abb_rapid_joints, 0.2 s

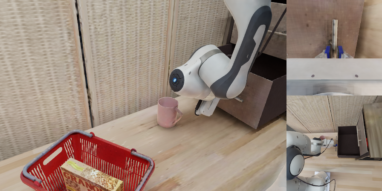R joints 3 12 -3 -150 -83 115 116, 374 -169 142, 0 -91 -42, -1 42 -91, 15. Camera -77 514 566, 72 -47 -51, -55 -84 1
MoveAbsJ [2.5,12.0,-2.9,-150.2,-82.6,114.7,115.6], vmax, fine, tool0;
g_MoveTo 15.1;

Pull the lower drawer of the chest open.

MoveAbsJ [2.5,12.1,-3.0,-149.8,-81.6,114.4,115.2], vmax, fine, tool0;
g_MoveTo 34.3;
